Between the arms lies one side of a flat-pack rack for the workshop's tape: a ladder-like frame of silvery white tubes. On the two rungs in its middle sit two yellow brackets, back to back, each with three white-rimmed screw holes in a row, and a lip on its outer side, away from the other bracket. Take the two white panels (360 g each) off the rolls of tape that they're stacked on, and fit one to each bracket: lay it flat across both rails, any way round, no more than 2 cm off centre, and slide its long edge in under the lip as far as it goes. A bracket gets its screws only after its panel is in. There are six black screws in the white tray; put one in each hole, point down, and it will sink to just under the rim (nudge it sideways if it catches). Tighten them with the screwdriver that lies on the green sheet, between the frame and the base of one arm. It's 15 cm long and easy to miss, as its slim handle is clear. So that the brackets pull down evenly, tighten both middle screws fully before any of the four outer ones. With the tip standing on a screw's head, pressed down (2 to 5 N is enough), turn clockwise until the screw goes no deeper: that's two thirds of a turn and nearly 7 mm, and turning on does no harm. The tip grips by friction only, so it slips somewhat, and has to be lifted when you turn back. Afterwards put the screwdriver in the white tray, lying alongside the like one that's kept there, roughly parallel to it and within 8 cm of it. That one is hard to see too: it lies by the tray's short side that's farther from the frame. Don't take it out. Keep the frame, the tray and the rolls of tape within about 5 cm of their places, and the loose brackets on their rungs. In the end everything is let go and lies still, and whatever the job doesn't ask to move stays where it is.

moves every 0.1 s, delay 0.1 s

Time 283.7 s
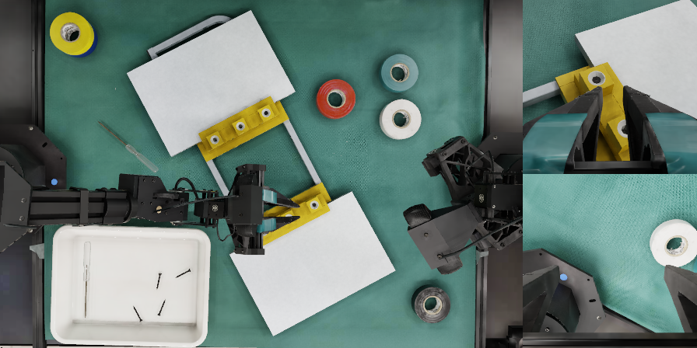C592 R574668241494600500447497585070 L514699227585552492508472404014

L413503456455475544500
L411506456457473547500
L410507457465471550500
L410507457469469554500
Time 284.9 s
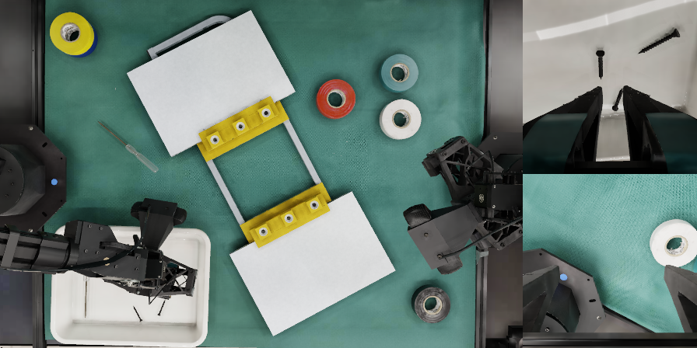C592 R574668241494600500447497585070 L457710194495594465599500485014

L491510502501500504500
L491508503501500503500
L491507502
L491507503501500503500
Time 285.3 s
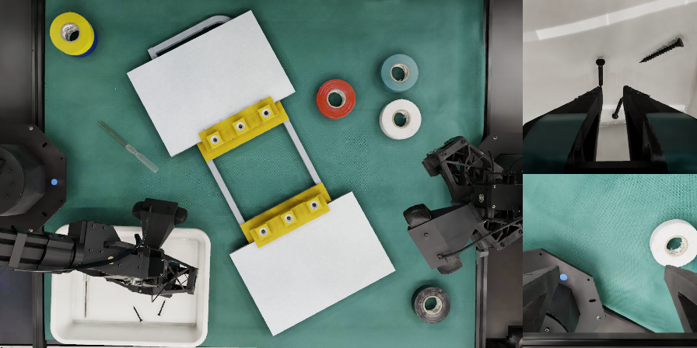C592 R574668241494600500447497585070 L456712194495594465599500486014

L493506502
L496503500
L497502501
hold
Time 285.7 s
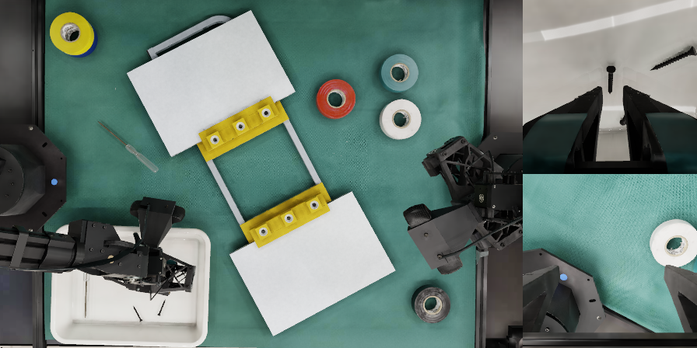C592 R574668241494600500447497585070 L455713195493594466599502486014

hold
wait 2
L499503499500502500500
L500505499499503500500
L499507499500503501500
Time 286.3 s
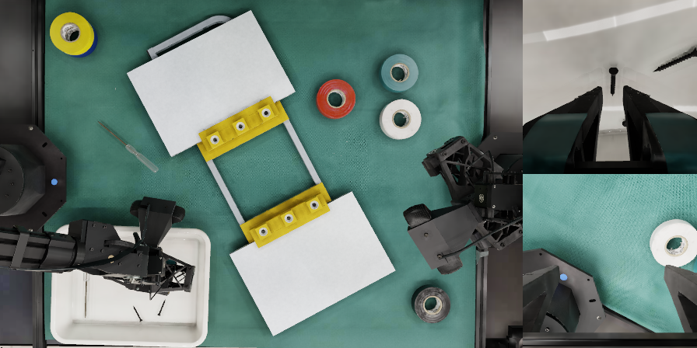C592 R574668241494600500447497585070 L454714195492594466599503484014

L501507499
L502507500
L503505499
L503505499
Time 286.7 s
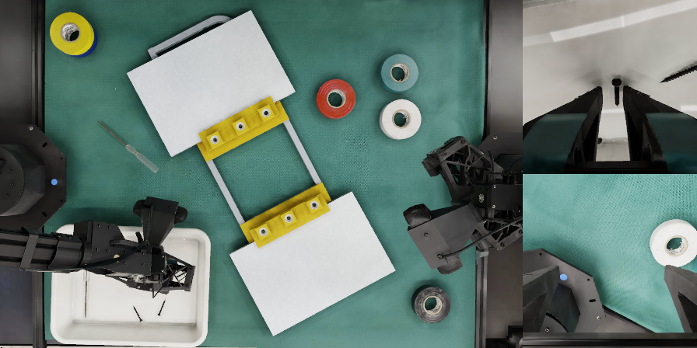C592 R574668241494600500447497585070 L454717195490594466598504482014

L503503499
L500500500
hold
L500499500
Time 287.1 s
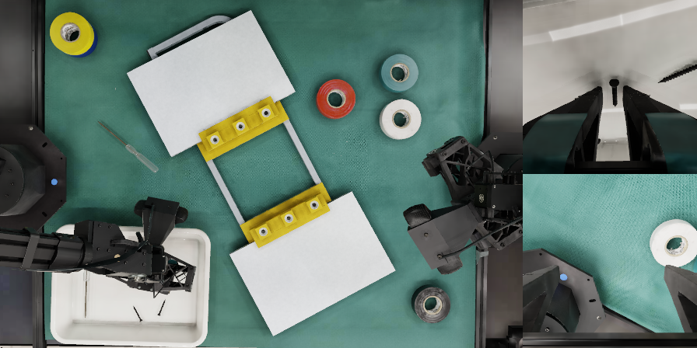C592 R574668241494600500447497585070 L454717194490593466598504482014

L500498500
L500497500
L500496500
L501497500
L501497500
L501496500
L501497500500500499486
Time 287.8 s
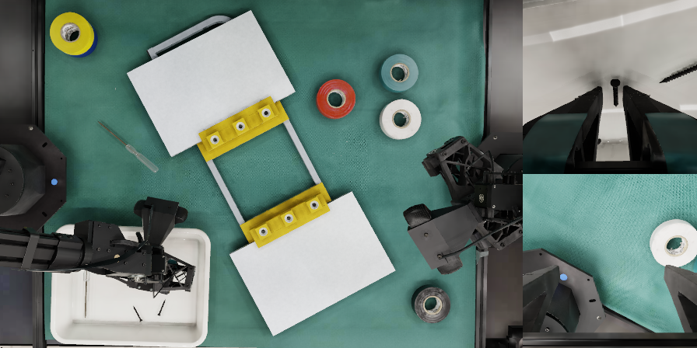C592 R574668241494600500447497585070 L454717195490594466598504482014

L502496500499500499486
L501497499
L501497500
L501498500
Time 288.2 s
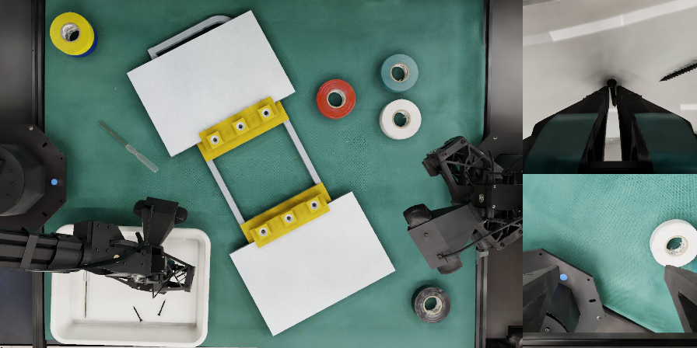C592 R574668241494600500447497585070 L454716194490593466598504482005

hold
hold
L500490500
L501479500
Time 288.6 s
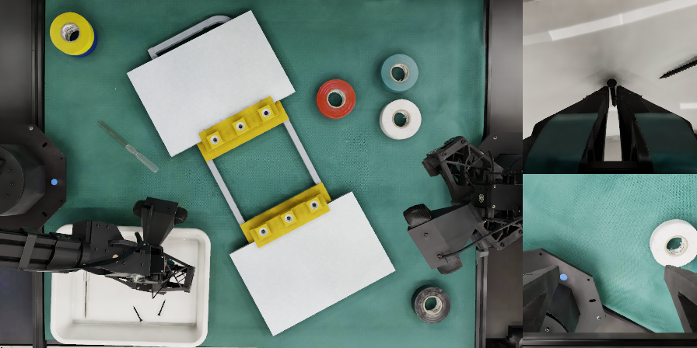C592 R574668241494600500447497585070 L453715194490593465598503482005

L502463502501500499496
L505451502500501497496
L515457520502506481496
L524468538504511465496
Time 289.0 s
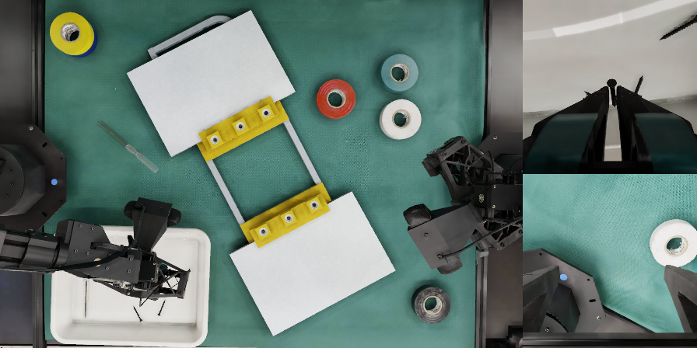C592 R574668241494600500447497585070 L453703196492594466598500479005

L531482559511515454496
L534490569518517449496
L535493575527518450496
L535493577533517452496
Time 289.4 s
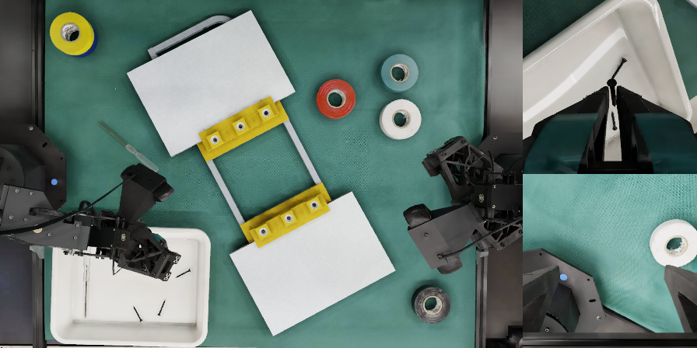C592 R574668241494600500447497585070 L462697215538589476578455456005

L535493578540517459496
L534492579544515464496
L533493578548512471496
L532494578550509476496
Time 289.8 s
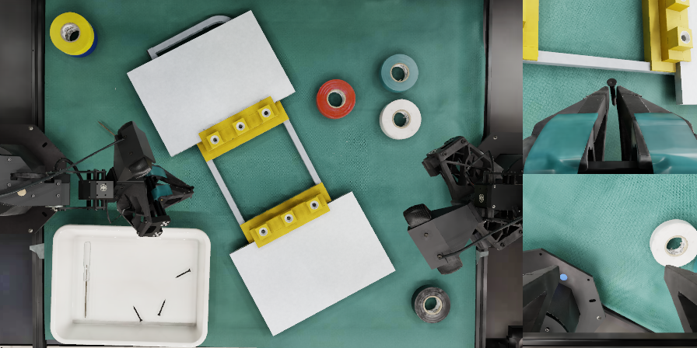C592 R574668241494600500447497585070 L474695243577564501538456419005

L532501567542505482497
L533508556534503487496
L530513533520502493496
L527513517508501496497
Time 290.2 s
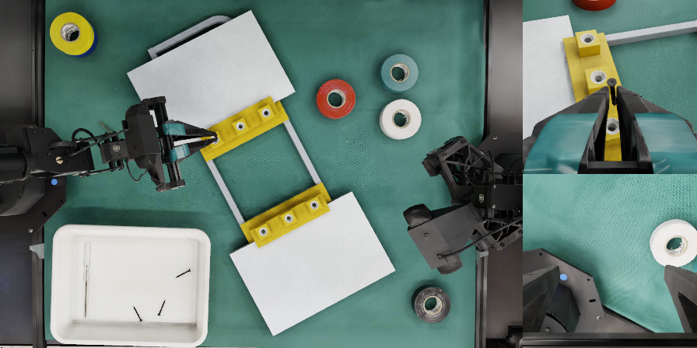C592 R574668241494600500447497585070 L485697265588542521525495403005

L518508507
L511503504
L506501504
L505500503
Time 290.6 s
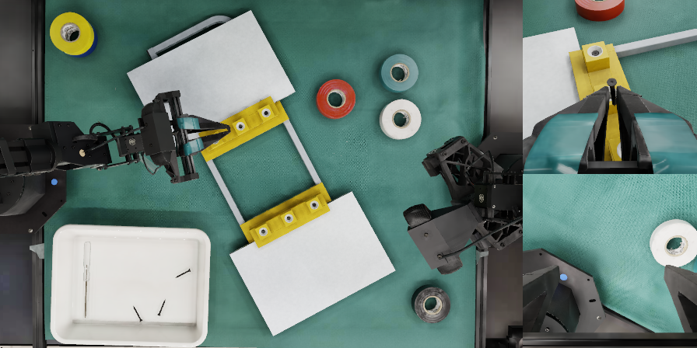C592 R574668241494600500447497585070 L489699267589540521524499403005

L505500503
L505499503
L503500503
L501500503
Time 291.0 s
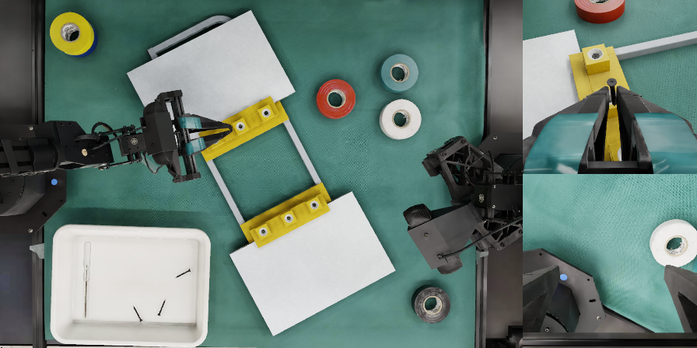C592 R574668241494600500447497585070 L490700268590539522524499403005

hold
hold
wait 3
L505502500
L509504501
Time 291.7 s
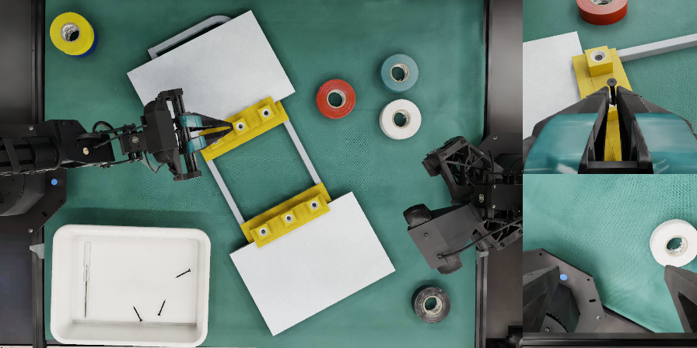C592 R574668241494600500447497585070 L490700268590539522524499403005

L509502502
L506504501
L504507500
L504507501
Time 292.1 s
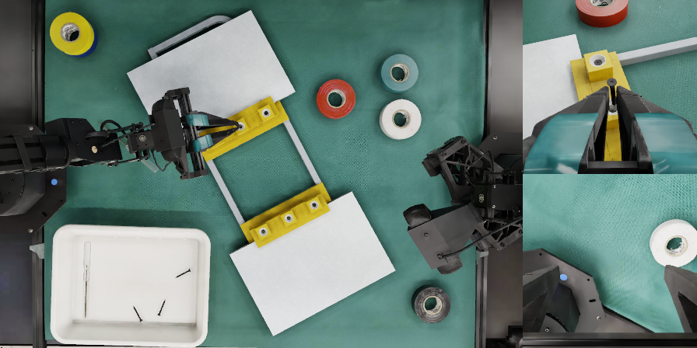C592 R574668241494600500447497585070 L493702269590539522524499403005

L503506500
L502507499
L501507499
L501505499
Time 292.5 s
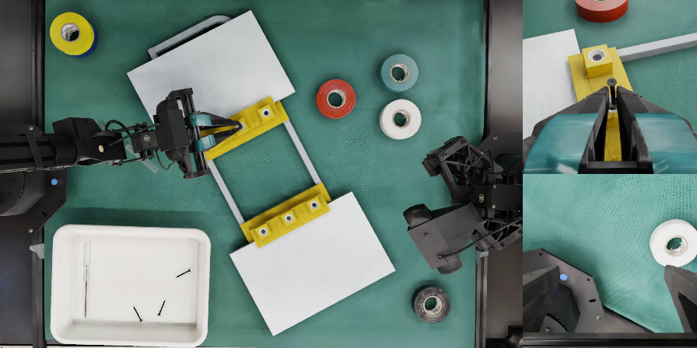C592 R574668241494600500447497585070 L494704269590539522524499403005

L501501499
hold
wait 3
L500500499500499500514
L499500499500499500511
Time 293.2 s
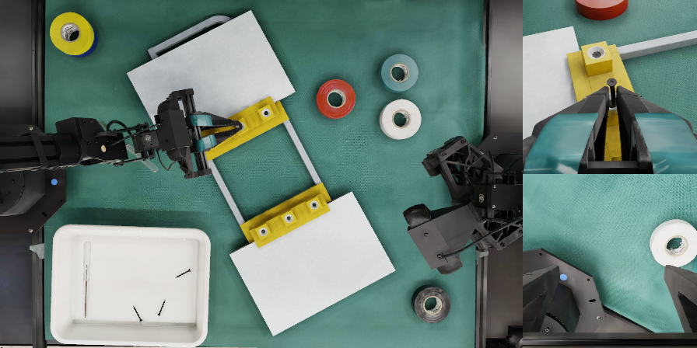C592 R574668241494600500447497585070 L494705269590539522525498403006

L500500499500500500507
hold
hold
hold
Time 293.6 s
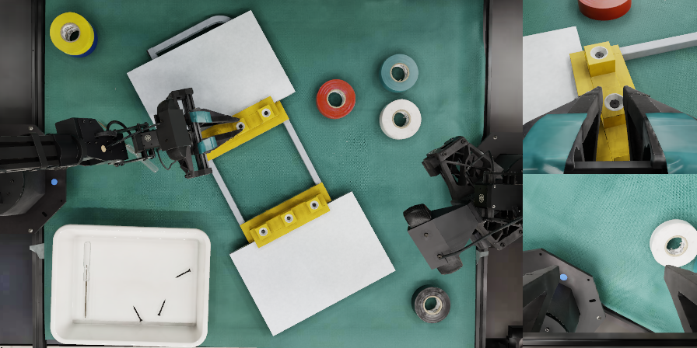C592 R574668241494600500447497585070 L494705269589539523525498403014

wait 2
L495493498
L491486498
L483481482504506506500
L475482466508513512500
L470490443514525520500
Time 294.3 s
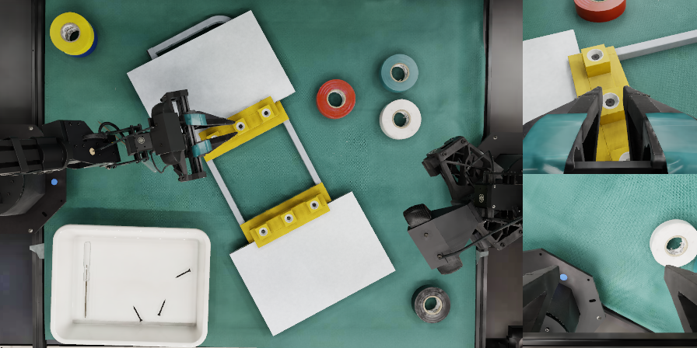C592 R574668241494600500447497585070 L490699264588543519519504402014

L467499429519532525500
L467503423523539527500
L465504421524542527500
L467502426527544526500
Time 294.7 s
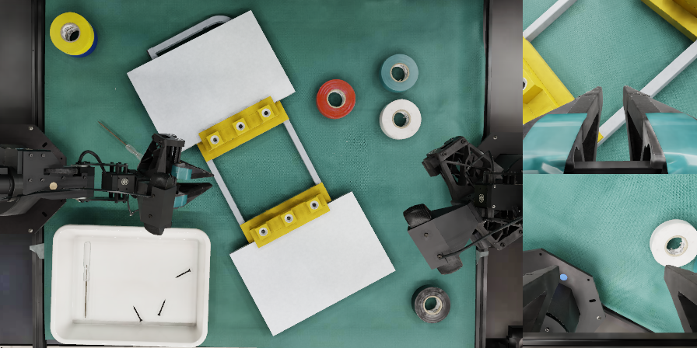C592 R574668241494600500447497585070 L478699238573568495468528409014

L470499426528547524500
L471499426527547525500
L472498426528547524500
L471500428531547524500
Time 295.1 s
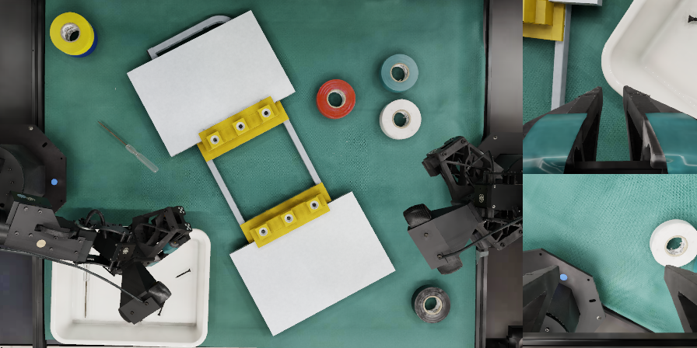C592 R574668241494600500447497585070 L468698212543589488416535459014

L471501430533548523500
L474502434532544521500
L475505437532541520500
L483520455523527513500
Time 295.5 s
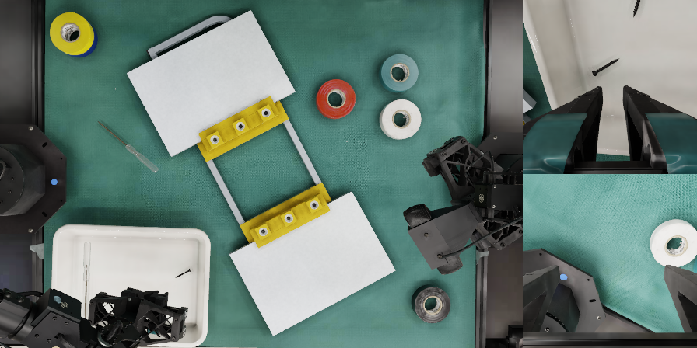C592 R574668241494600500447497585070 L460699190518598505403517518014

L490535473514516508500
L499536490506506503500
L503531498
L503517498
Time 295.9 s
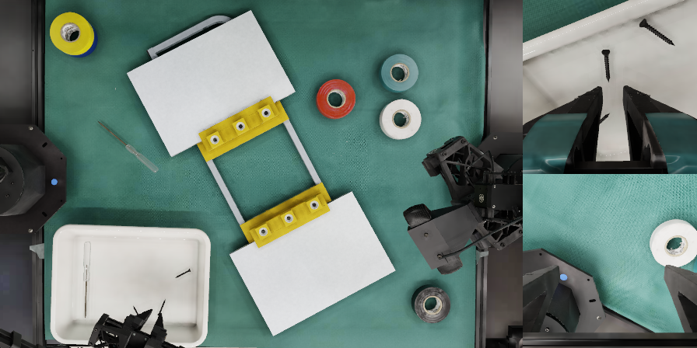C592 R574668241494600500447497585070 L456710181510598519408502539014

L501508501
L500503503
L500501503
L499501503
